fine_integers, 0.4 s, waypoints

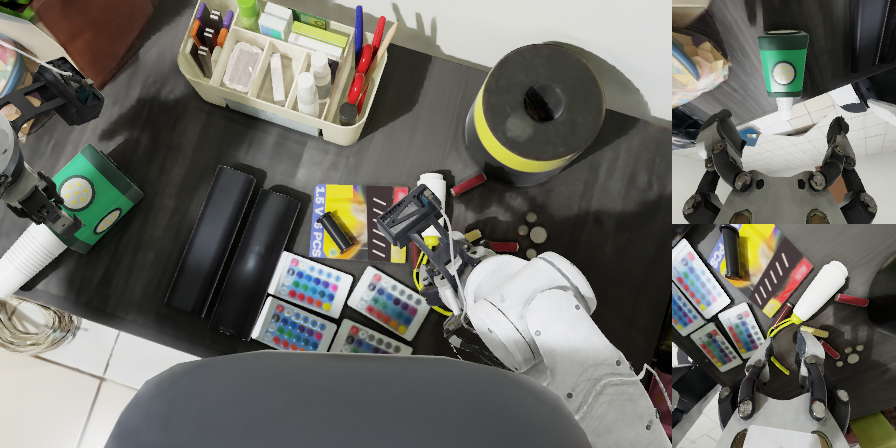R 312 -132 54, 30 26 -92, 64 -77 -1, 31. L 369 325 170, -2 1 -100, -68 -73 1, 116. Camera 188 -9 1065, 17 0 -99, 2 -100 0
31230,-13178,5381,-27631,-10051,-5712,3100,36908,32501,16969,-29218,11502,274,11558

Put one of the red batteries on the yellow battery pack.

30087,-20268,3968,-28490,-9808,-4351,3034,36895,32504,16951,-29211,11508,284,11582
